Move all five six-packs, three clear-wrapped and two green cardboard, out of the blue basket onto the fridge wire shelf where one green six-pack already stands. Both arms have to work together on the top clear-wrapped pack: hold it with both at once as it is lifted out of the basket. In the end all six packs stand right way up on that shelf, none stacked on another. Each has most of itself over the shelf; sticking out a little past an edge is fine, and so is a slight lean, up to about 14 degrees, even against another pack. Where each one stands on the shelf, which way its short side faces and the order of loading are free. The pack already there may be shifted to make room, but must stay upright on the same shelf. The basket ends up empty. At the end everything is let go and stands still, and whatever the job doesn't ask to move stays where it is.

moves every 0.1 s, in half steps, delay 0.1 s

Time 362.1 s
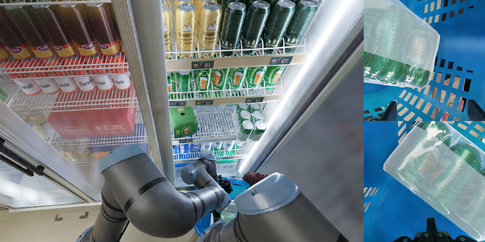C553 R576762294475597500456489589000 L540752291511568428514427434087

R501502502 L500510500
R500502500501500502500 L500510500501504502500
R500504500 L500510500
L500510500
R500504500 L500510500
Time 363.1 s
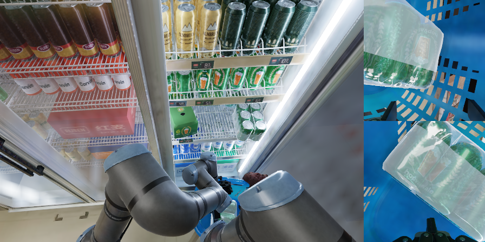C553 R576763295474597500456488589000 L540754291509568427514427433087

R500502500 L500504500
L500504500498502501500
R500504500 L502506499
R500504500501498502500 L502506499
R500506500 L503506501
R500506500 L503506501
R500506500 L503506501
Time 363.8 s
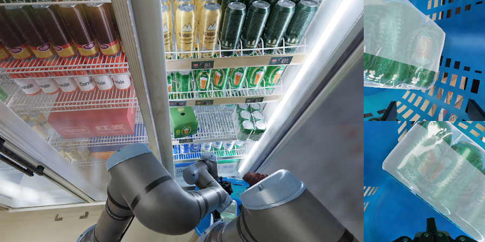C553 R576764295474596500455487589000 L540756291508568427514426434087

R500506500 L502506499
R500506500 L502506499
R500506500 L503508501
R500506500 L502508499
R498506501 L500508500
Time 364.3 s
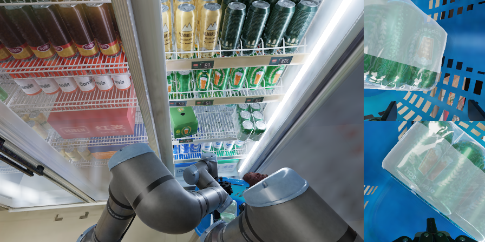C553 R576765295473596500455487588000 L540757291508568427514426434087

R497506499 L503506501
R497506499 L500506500
R497506499 L502506499
R497506499 L502506499
R497506499 L502506499
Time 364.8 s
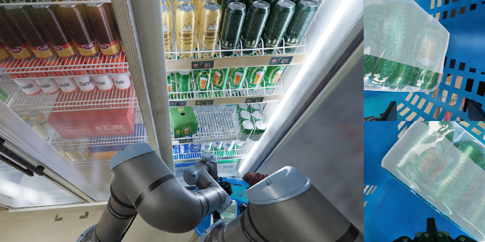C553 R576766295473596500455487588000 L540758291508568427513426434087

R497506499 L502506499
R497506499 L502506499
R497506499 L502506499
R497506499 L502506499
R497506499 L503506501
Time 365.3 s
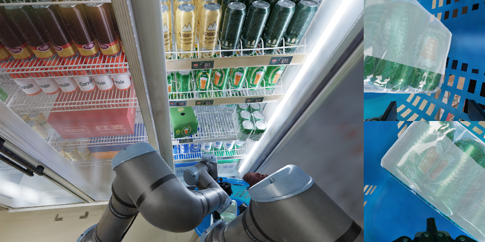C553 R576767295473596500455487588000 L540759291508568427513426434087

R497508499 L503506501
R496508500 L503506501
R496508500 L503506501
R496506500 L503506501
R496506500 L502506499
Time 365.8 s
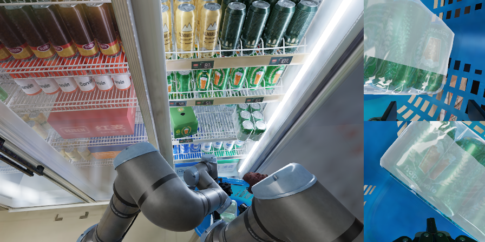C553 R576768295473596500455487588000 L540760291508568427513426434087

R497506499 L502506499
R497506499 L502508499
R497506499 L502508499
R497506499 L502508499
R497506499 L502506499
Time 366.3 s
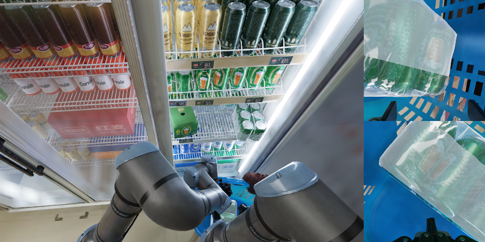C553 R576769295473596500455487588000 L541762291508568427513426434087

R498506501 L502506499
R498508501 L502506499
R496508501 L502506499
R496508500 L502506499
R496506500 L502506499
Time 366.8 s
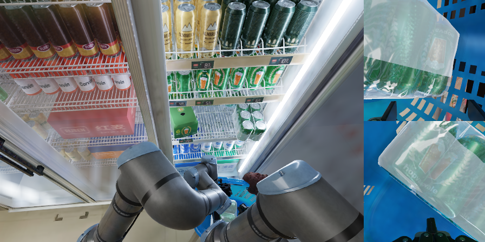C553 R576770295473596500455487588000 L541763291508568427513426434087

R497506499 L503506501
R497506499 L503506501
R497506499 L503506501
R497506499 L503506501
R497506499 L503506501
